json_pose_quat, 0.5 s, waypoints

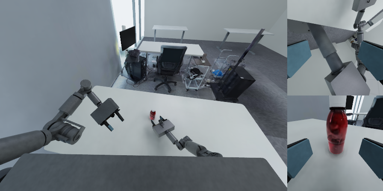R 529 -112 75, 86 44 -26, 46 -89 0, 82. L 364 168 292, -54 -68 -50, 44 -74 51, 82. Base. Camera 68 0 845, 70 1 -71, 2 -100 1
{"right": {"position": [0.529, -0.112, 0.075], "rotation": [0.143, -0.771, -0.189, -0.591], "gripper": 0.082}, "left": {"position": [0.364, 0.168, 0.292], "rotation": [0.346, 0.860, 0.113, -0.358], "gripper": 0.082}, "base": [0.000, 0.000, 0.000]}

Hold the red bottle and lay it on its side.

{"right": {"position": [0.554, -0.106, 0.063], "rotation": [0.139, -0.772, -0.188, -0.591]}, "left": {"position": [0.364, 0.168, 0.291]}}
